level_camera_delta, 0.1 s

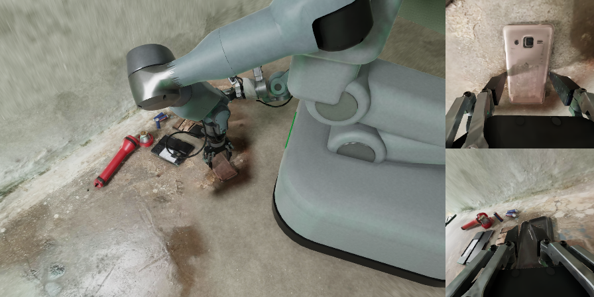R -62 951 1038, -94 33 5, 20 44 87, 22. L -9 1002 761, 7 100 3, 85 -8 52, 69. Camera 1019, 0 77 64, 100 0 0

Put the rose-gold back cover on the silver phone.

R500500500500500500501 L503500502500500500493
